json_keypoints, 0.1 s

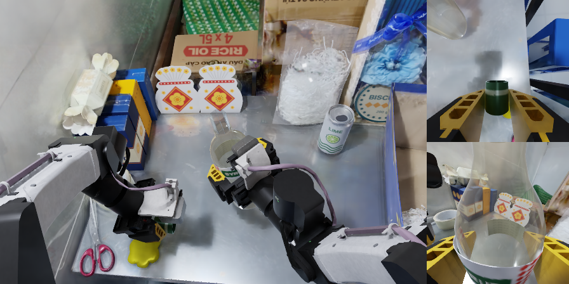R 352 40 156, 79 60 -12, 62 -78 14, 74. L 247 178 74, -6 -47 -88, -100 7 3, 32. Camera 0 11 696, 58 10 -81, 7 -99 -8
{"right": {"points": [257.9, -32.7, 170.5, 323.3, 76.4, 149.3, 381.5, 3.2, 162.4]}, "left": {"points": [253.6, 234.2, 179.4, 220.7, 180.1, 74.2, 273.0, 176.3, 72.9]}}

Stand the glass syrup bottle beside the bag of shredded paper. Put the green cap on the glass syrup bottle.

{"right": {"points": [242.8, -31.0, 195.9, 331.0, 53.6, 182.5, 358.4, 10.7, 198.4]}, "left": {"points": [258.7, 247.1, 213.4, 245.6, 197.6, 104.5, 265.5, 196.2, 104.5]}}
